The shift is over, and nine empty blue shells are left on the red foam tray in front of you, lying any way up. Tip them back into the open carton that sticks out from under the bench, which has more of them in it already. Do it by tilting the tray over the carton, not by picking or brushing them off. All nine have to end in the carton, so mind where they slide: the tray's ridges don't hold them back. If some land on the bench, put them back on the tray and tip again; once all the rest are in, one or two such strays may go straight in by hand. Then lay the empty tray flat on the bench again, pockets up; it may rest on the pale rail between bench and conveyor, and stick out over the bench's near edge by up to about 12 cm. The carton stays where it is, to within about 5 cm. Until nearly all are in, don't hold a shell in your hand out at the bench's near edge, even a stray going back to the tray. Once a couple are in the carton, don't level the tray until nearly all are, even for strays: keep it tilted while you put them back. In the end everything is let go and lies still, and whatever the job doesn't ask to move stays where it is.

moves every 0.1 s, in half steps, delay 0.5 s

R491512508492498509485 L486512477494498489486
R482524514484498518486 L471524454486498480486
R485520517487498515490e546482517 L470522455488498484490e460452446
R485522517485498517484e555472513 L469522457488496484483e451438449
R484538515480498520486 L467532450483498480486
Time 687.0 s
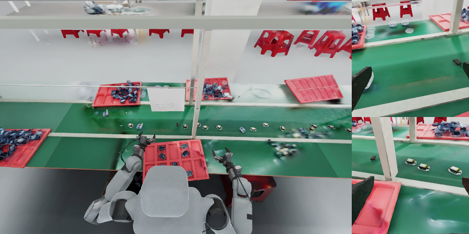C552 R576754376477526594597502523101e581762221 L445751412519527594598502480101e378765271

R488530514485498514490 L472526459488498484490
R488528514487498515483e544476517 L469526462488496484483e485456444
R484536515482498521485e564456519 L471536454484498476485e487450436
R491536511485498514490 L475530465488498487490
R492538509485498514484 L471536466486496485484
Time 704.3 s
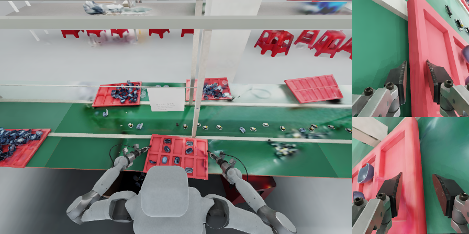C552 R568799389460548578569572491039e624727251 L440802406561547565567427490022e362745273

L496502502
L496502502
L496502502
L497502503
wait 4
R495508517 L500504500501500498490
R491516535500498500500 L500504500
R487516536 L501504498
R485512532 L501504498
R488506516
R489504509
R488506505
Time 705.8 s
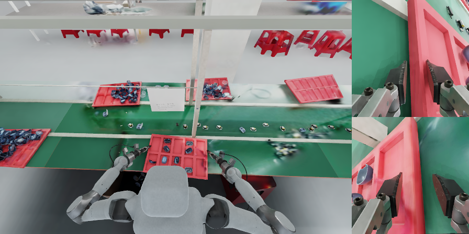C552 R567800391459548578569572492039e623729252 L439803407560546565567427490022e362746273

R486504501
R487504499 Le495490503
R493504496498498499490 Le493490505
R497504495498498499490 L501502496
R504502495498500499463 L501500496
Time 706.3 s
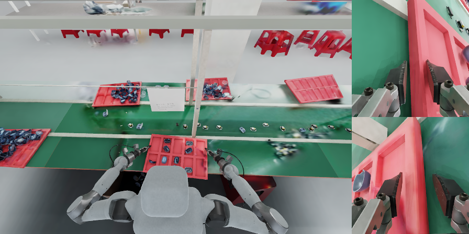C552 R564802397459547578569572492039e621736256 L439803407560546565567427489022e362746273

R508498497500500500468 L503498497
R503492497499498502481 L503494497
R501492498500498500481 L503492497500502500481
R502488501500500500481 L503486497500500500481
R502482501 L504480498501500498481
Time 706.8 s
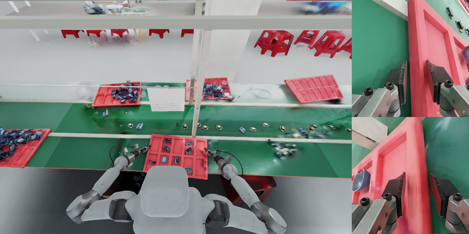C552 R563803397460549578570571491020e621738256 L439803407560546565567427489022e362745274

R502484501 L503482500
R500490500 L503488500
R500496500 L503492500
R499496502 L502492501
R499496502 L502492501
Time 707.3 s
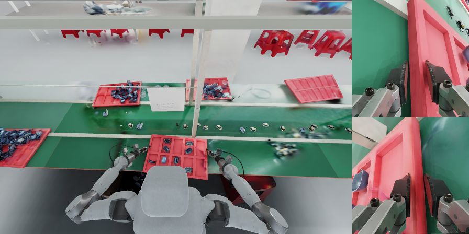C552 R564801396459549577569572491019e621736256 L439802407560546565567426490021e361744274

R499496502 L502492501
R499496502 L503492500
R500496500 L503492500
L503494500
L503494500
L503494500
L503496500
L503496500
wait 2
R490500502 L492498501
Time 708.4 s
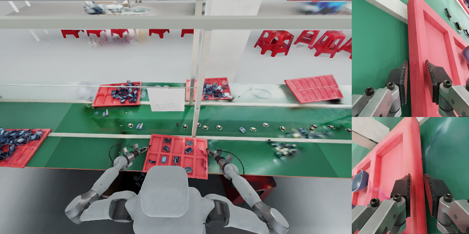C552 R564800396459548577569572491019e622735256 L439801407560546565567426490021e361743274

R480498501 L483496501
R463498500 L466498502
R453500499 L455500500
R438500498 L439502500
R428500498503498500490 L431500500
R421498499 L423500499502498501490
R419496501 L421500499
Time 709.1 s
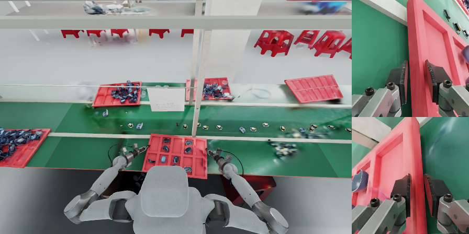C552 R562800397460549577569572491019e621737256 L437800407561545565567426489020e360741273

R442494502503498503490e473544506 L443500501
R442494505503496503490e471544506 L445500499502496501490
R432496507502496501490 L433500497
R439494505 L440502498502498501490
R438492510504496501490 L439500500504496501490
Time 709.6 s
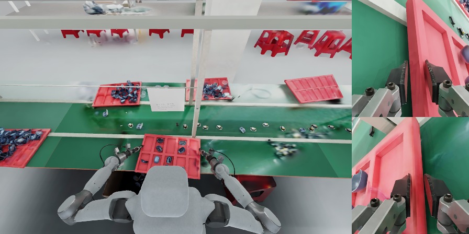C552 R546800397460548578570571492019e617746258 L422800406561545565567426488020e357734272

R429490515506494500490 L432500499504494501490
R437492511 L438502498
R439490515503496503490 L439498503502496501490
R431490522504496501490 L432496504503496500490
R436492518504496501490 L437498506503496500490
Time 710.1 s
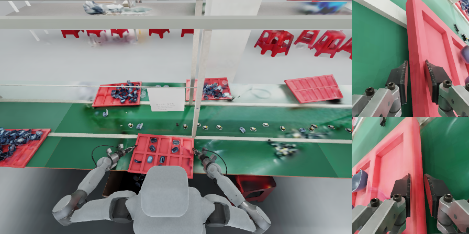C552 R533799398458547578570571495019e610757261 L408798406560543568567427488020e354728271

R437490520504494501490e456540526 L438498507504496501490
R432486523507496501490e448542529 L434494511506496500490
R440488519506496502490 L440494511506496500490
R440486514504496501490 L442492508506496500490
R436482515508498499490 L438488507507496501490
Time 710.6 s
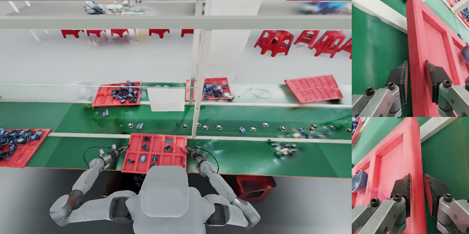C552 R517797402456544578570571499019e602766268 L392797406558541571567427488020e354724271

R438478510511498499490 L442484505510496501490
R449480503510498501490 L451486502511498499490
R462478498513498501490 L464484498511498499490
R468474494513498501490 L471480496514498499490
R481472488513498501490 L484478491514498499490
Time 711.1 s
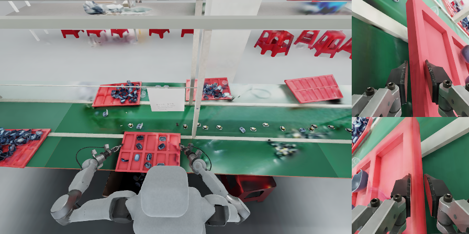C552 R503794407454539580570571505019e593773274 L378794408556537574567428485020e354726272

R488466484516498500490e494504479 L491476489514498499490
R493468483516498500490e497502476 L496478489514500499490
R493470483514500499490 L498476490514500499490
R493474486513500501490 L498480490513500501490
R495478488510498501490 L499486489511500499490
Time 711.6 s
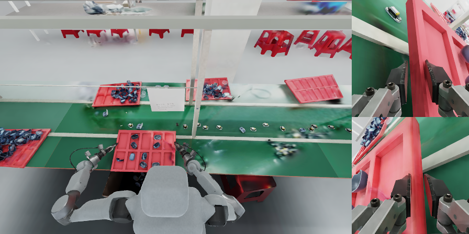C552 R494787408454529584570570514019e588777276 L368788408555526579567430477020e354726271

R495482488508498499490 L498488490508500499490
R495480488508498499490 L498488490508498499490
R495484488508500499490 L499488492508498499490
R495484490508500499490 L499490492507500498490
R494488492507498501490 L498492493
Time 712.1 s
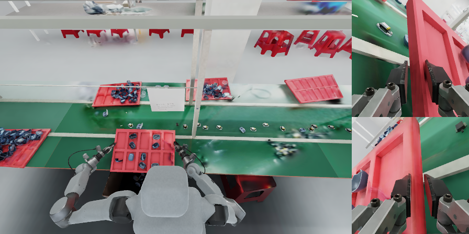C552 R493780405454519587571567523019e588777272 L368781405556517581567433468020e354725269

R494490492 L497494495506500500490
R495492490504498501490 L498494496
R495490490506500500490 L500494494506500500490
R495494493 L498498496
R493498496
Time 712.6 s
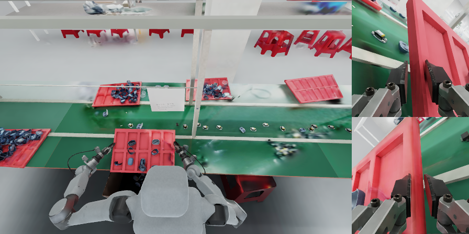C552 R493777403454513588571565527019e589776270 L368778403556511582566435464020e354725267

R494500498
R494500498
R494500498
R496500499
R496500499
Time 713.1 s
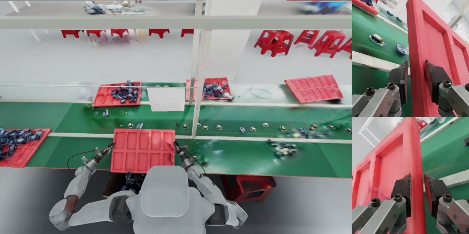C552 R493775402454510588571564530019e589776269 L368777402556508583566436461020e354726267

R496500499
R496500499
R496500499
hold
hold
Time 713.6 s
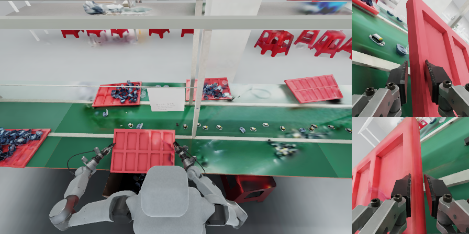C552 R493775402454510588571564530019e589776269 L368777402556508583566436461020e354726266

hold
R498530499487498499490 L501528498486500501490
R498562496475498502490 L501556496473500500490
R500542497483500501490 L503540497482500500490
R501538496483502501490 L502534494483500501490
R499554492473500500490 L504546490475500502490
R501556487470500501490 L503550484469502502490
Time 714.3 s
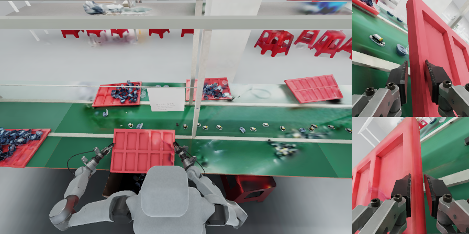C552 R493776401454512588571564528019e589776269 L367778402556509583567435463020e354726267

R502544489475500502490e483510495 L505544483473502500490
R501530493483500501490e484510494 L505528488482502500490
R504524495486502501490 L505524491483502501490
R501526496485502502490 L504522495483502501490
R501522498486500501490 L505518497486500501490
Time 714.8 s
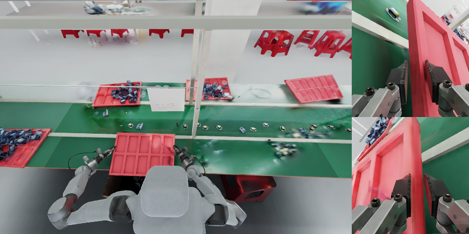C552 R493791399454533582571570512018e587777269 L367792400555530578567429480020e353722268

R501516498489500501490 L505514497490500499490
R500512500492500501490 L505512497492502501490
R500514500494500500490 L504512498494502500490
R502514501496500502490 L504512498496500499490
R500516500 L504516498
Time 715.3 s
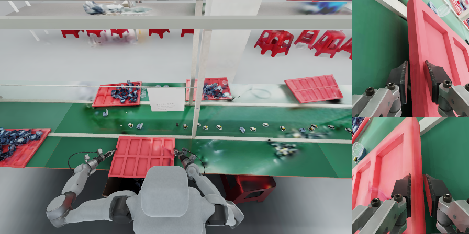C552 R493798397454544577570571502018e585778269 L367799398555541573568427490020e352719270

R499510502 L503510500497500500490
R500504500 L503504500
hold
hold
hold
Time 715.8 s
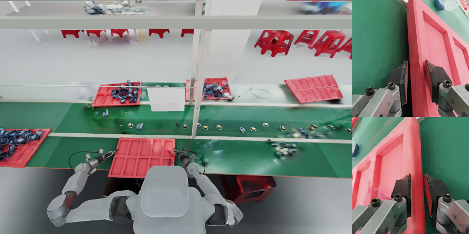C552 R493802397453548574570571498018e584779270 L367802398555545570568427494020e352720271

R500498500499500502518 L500498500498502499516
R500496500499500502518 L500496500498502499516
R507494498500500500518 L494492500500500500517
R518492500498500499509 L483496498500498500509
R532490496 L469492496500498500505
R545484494 L457488494
R550460483513502498520 L447460485513500501521e491458508
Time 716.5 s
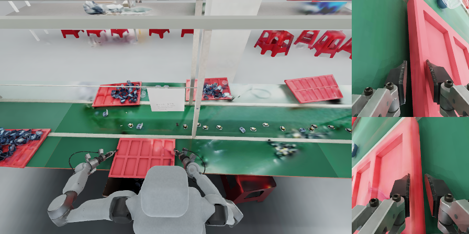C552 R493803397453548574569572497026e584779270 L368803398555546569568427495027e353721271

R554436475527502497520 L440434477526500501520e489440506
R543422466534500498540 L447432464527498502540
R532414464535500496540 L462426461531498501540
R517450475520500499532e513482458 L485468471514502502533
R506486490504500501515e496498480 L500518479495504503516
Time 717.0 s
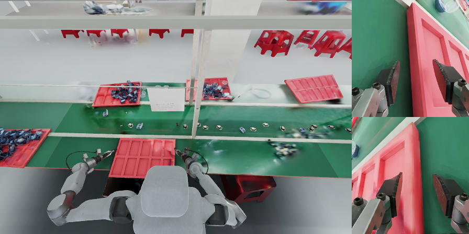C552 R498799396453547574569572498043e588776268 L363798397556543571567426492043e352718272

R507502501498502499505 L498508493497500500505
R506500502
R503498503
R503498503
R503500503
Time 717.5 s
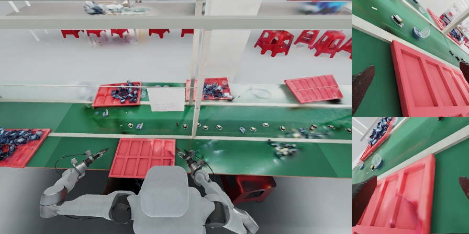C552 R505782389453529583570570516097e598768256 L354782391556527578567429476097e351700278

R504500501
R504500501
R504500501
R506502502
R506502502
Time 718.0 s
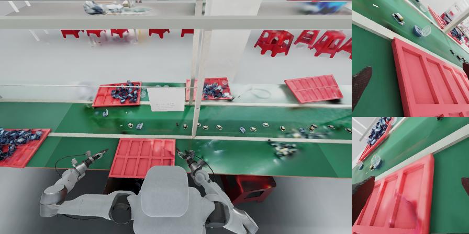C552 R506782389453530583570570515100e597768255 L354782391556527578567429477100e351700279

R503502503
R503502503
R504502501
R504502501
R504502501
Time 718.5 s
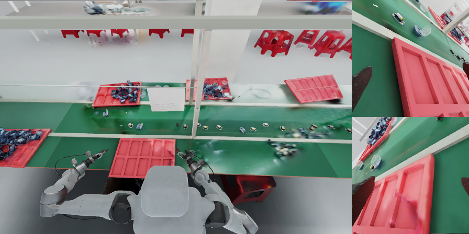C552 R505782389453529583570570515100e597768255 L354782391556527578567429477100e351700279

R503502503
R503502503
hold
hold
hold
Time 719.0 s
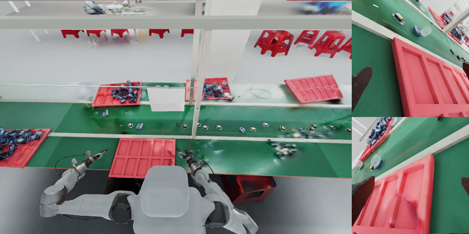C552 R506782389453529583570570515100e597768255 L354782391556527578567429477100e351700279

done
